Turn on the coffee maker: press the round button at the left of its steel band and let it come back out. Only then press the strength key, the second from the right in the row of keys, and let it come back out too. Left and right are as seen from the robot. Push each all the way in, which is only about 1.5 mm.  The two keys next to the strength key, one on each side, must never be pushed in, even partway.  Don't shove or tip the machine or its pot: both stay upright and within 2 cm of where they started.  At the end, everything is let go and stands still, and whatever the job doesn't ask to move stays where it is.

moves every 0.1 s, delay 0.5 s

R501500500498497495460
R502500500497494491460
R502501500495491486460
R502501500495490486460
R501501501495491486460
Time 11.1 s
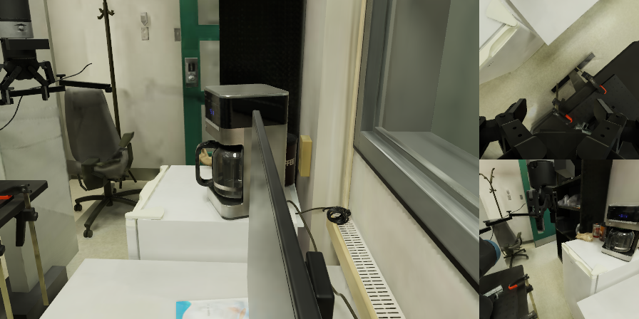C518 R361546506499600499432499427085

R501501501496491487460
R500502501497495492473
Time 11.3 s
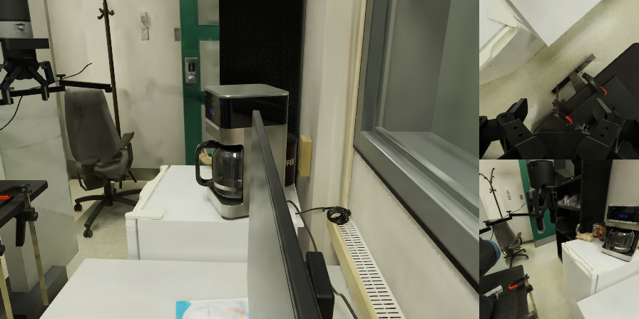C518 R361546506502600498433500426075

R500502500499498497487
hold
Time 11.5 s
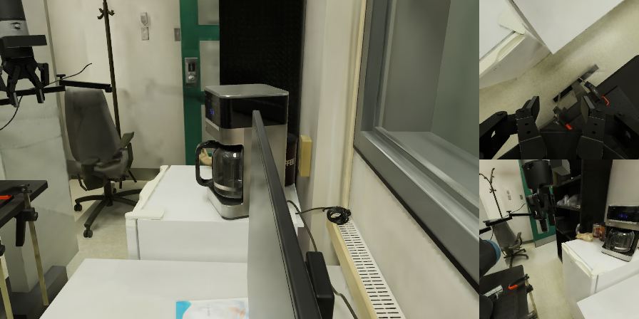C518 R362546506514599494439504421041

R499502500
R499502500
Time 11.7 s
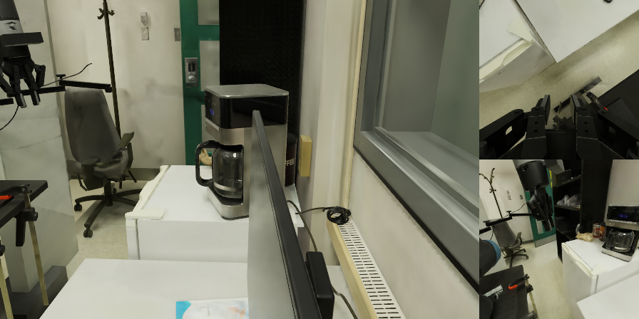C518 R362546506520598493443506418020

R499502500
hold
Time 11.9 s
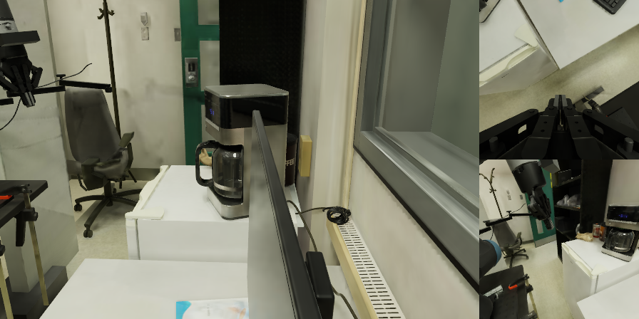C518 R362546506526596492446507416002

hold
R501501500500499500499
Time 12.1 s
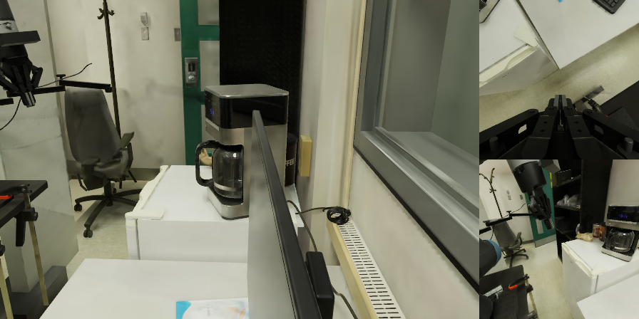C518 R362546506526596492445507417001

R507500499499499499499
R516498497498498497499
R527497495498497495499
R536496494497495494499
R544496494497494492499
R551496494496493491499
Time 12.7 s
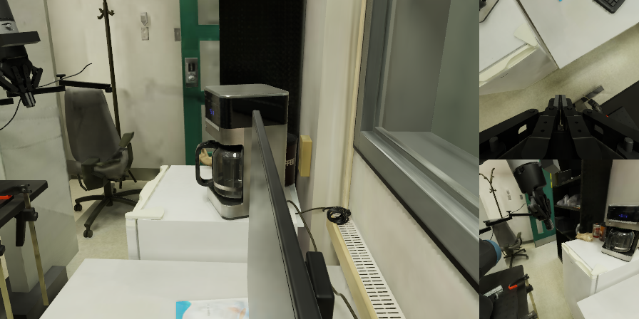C518 R363546506526596492446507416001

R557497495496493490499
R563498497495492489499
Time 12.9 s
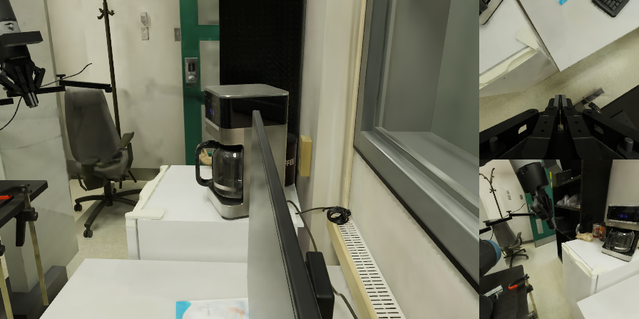C518 R366546505527596491447507416001

R566499500495492488499
R569501503495491487499
